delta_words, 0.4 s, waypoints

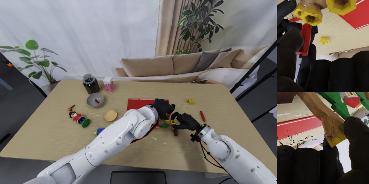R 203 602 298, -94 34 4, -3 3 -100, 25, tips 11 -130 202, 19 -156 192, -4 -128 129, 4 -129 100, 23 -132 101. L 162 514 292, 60 77 -22, 37 -2 93, 12, tips -6 150 190, 1 160 180, -21 138 96, -6 135 87, 10 128 81. Camera 708, -1 74 68, 100 1 0

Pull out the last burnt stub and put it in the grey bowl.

R right 2 down 1 tipaway 0 close 25t500499500 L left 2 up 4 away 3 tipaway 0 close 12t500500500i500500500l500500500
